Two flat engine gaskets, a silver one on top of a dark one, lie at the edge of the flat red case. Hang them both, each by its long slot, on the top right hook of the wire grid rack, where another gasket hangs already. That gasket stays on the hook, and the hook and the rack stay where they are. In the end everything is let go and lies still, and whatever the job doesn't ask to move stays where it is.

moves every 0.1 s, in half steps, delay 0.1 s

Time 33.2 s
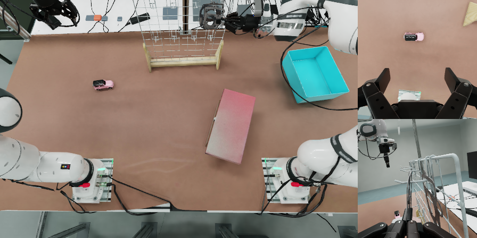C570 R538659431401501517517518597003e643605319 L377645407498600498599502513089e374591292

hold
hold
hold
R498500500500500500522
R498500500500500500521
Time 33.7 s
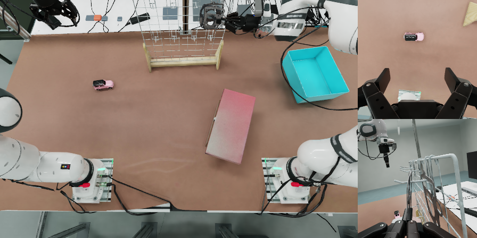C570 R538659431401501517517518597003e644605319 L377645407498600498599502513089e374591292

R498500500500500500522
R498498502500500500510
hold
hold
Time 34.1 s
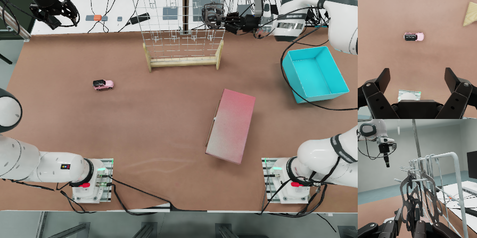C570 R538659431401501517517518597024e644605319 L377645407498600498599502513089e374591292

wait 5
R518498502
R538498501
R566498494500500496500
R588496484500498492500
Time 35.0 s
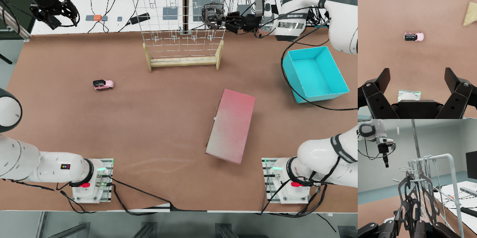C570 R540659432402501518518518597024e644605319 L377645407498600498599502513089e374591292

R597496472500496490500
R597494450498496482500
R588494438497496476500
R574496430497496474500
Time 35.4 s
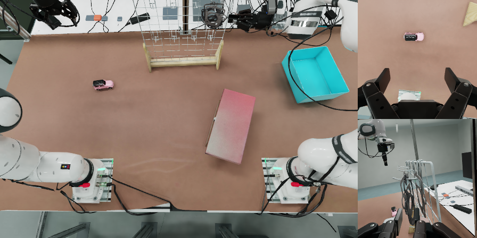C570 R553658432402505518519515597024e646602315 L377645407498600498599502513089e374591292

R556496433495496476500
R542498435495496478540
R534502437494496480540
R527504443494496482540
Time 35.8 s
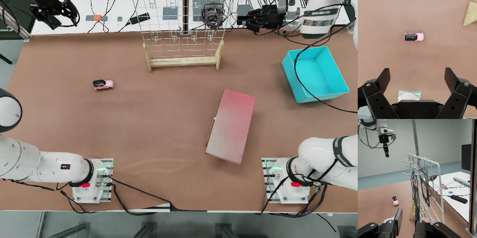C570 R561656427403515518521513597030e643596305 L377645407498600498599502513089e374591292

R525504447494496484533
R523504453496496486519
R523504457496496488506
R523504459494496488500
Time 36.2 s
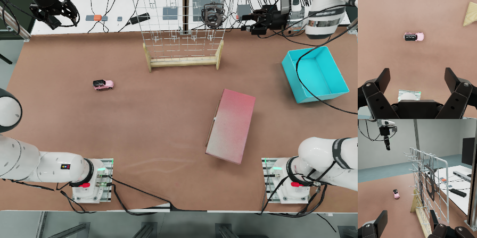C570 R564656422404523518521511597070e640593299 L377645407498600498599502513089e374591292

R521504459494496490500
R521502461494496490500
R517502464496496492500
R515504470496496494500
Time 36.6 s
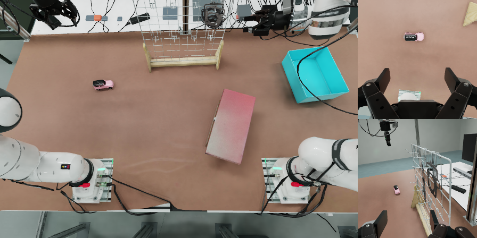C570 R565655420405526518522511597070e639592296 L377645407498600498599502513089e374591292

R511504474494496496500
R509506476494496498500
R509506478494496498500
R509506478494496498500
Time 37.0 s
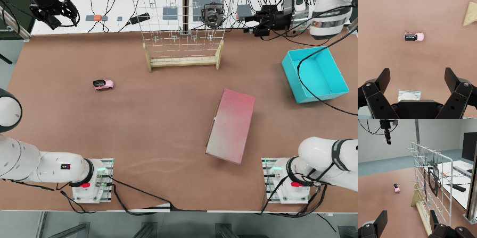C570 R566655419406527518522511597070e638592295 L377645407498600498599502513089e374591292

R508504482
R506500486
R502500492
hold
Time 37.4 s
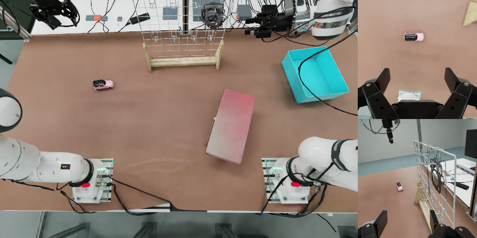C570 R567656417405528516520513597070e638591294 L377645407498600498599502513089e374591292

hold
hold
hold
hold
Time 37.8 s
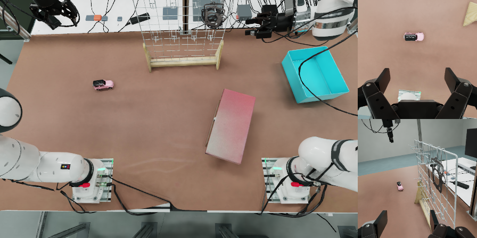C570 R567656416406529516520513597070e637591293 L377645407498600498599502513089e374591292

hold
hold
hold
hold
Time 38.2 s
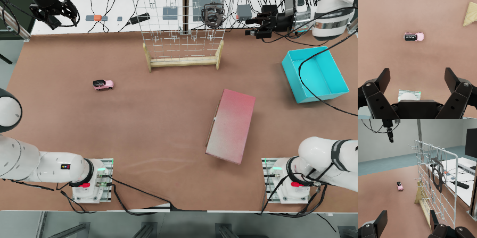C570 R567656416406529516520513597070e637591293 L377645407498600498599502513089e374591292

hold
hold
hold
hold
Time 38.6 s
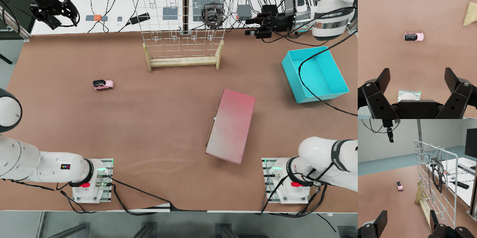C570 R567656416406529516520513597070e637591293 L377645407498600498599502513089e374591292

hold
hold
hold
hold
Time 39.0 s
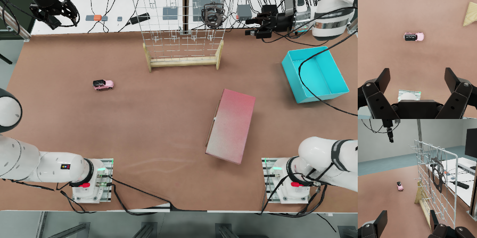C570 R567656416406529516520513597070e637591293 L377645407498600498599502513089e374591292

done
